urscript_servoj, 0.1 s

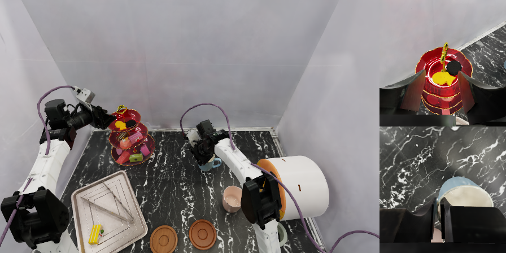R joints 25 126 117 -55 -13 -23, 453 -81 108, 30 36 -88, 77 -64 0, 7. L joints 14 110 106 -9 48 9, 550 311 325, 81 -57 -15, -57 -82 1, 57. Camera -52 -33 857, 70 0 -71, 0 -100 0
servoj([0.4287, 2.2049, 2.0406, -0.9526, -0.2187, -0.4080]) # right
rq_move(236) # right
servoj([0.2492, 1.9174, 1.8430, -0.1488, 0.8425, 0.1502]) # left
rq_move(101) # left

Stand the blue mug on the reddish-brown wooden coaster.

servoj([0.4228, 2.1571, 2.0536, -0.9531, -0.2125, -0.4155]) # right
rq_move(255) # right
rq_move(104) # left
